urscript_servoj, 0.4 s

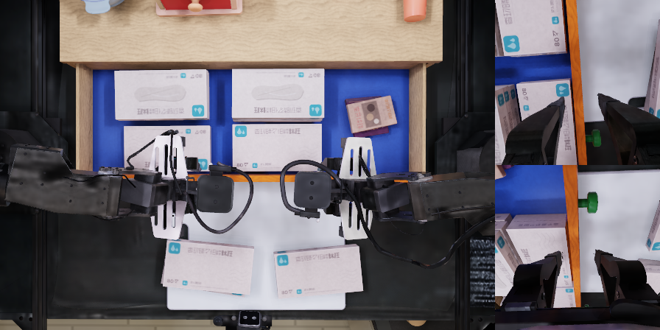R joints 8 -12 37 -7 44 15, -32 -128 115, 2 34 -94, -100 3 -1, 34. L joints -6 -4 28 4 46 -8, -32 94 121, 0 -35 -94, -100 3 -1, 34. Camera 1 -3 755, -1 1 -100, 0 -100 -1
servoj([0.1482, -0.2038, 0.6451, -0.1214, 0.7733, 0.2597]) # right
rq_move(108) # right
servoj([-0.1081, -0.0722, 0.4822, 0.0660, 0.8033, -0.1335]) # left
rq_move(107) # left

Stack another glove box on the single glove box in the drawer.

servoj([0.3501, -0.0560, 0.5111, -0.2269, 0.7832, 0.5477]) # right
rq_move(109) # right
servoj([-0.3281, -0.1481, 0.6001, 0.1523, 0.7912, -0.3771]) # left
rq_move(109) # left
